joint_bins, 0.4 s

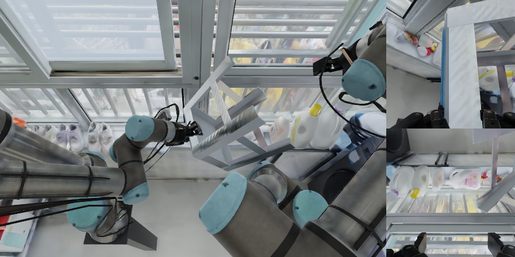R joints 44 -127 109 -95 -70 -41, 375 -414 1416, 49 -2 -87, 1 100 -2, 87. L joints 18 -105 150 -175 -81 91, 296 8 1151, 35 -56 -75, 22 -73 65, 44. Camera -154 15 1919, 53 1 -85, 0 -100 0

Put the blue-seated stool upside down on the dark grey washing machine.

128 128 128 128 128 128 254 129 128 128 128 127 128 31
